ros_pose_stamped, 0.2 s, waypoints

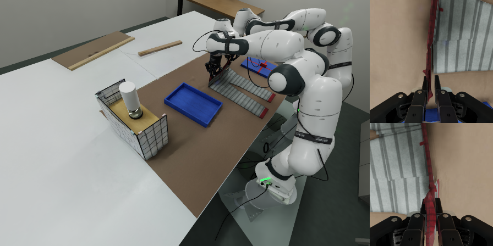R 662 -101 87, -10 4 -99, 100 0 -10, 12. L 650 151 86, -9 -3 -100, -99 -8 10, 12. Camera 264 981 717, 32 -49 -81, -74 -66 11
right_pose: {position: {x: 0.6619, y: -0.1014, z: 0.0871}, orientation: {x: -0.707, y: -0.705, z: 0.021, w: 0.047}}
right_gripper: {position: 0.0124}
left_pose: {position: {x: 0.6496, y: 0.1508, z: 0.0865}, orientation: {x: 0.734, y: -0.677, z: -0.026, w: 0.042}}
left_gripper: {position: 0.0123}

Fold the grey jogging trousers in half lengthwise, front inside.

right_pose: {position: {x: 0.6741, y: -0.0891, z: 0.0708}, orientation: {x: -0.692, y: -0.719, z: 0.044, w: 0.040}}
right_gripper: {position: 0.0003}
left_pose: {position: {x: 0.6614, y: 0.1525, z: 0.0801}, orientation: {x: 0.720, y: -0.692, z: -0.039, w: 0.041}}
left_gripper: {position: 0.0000}
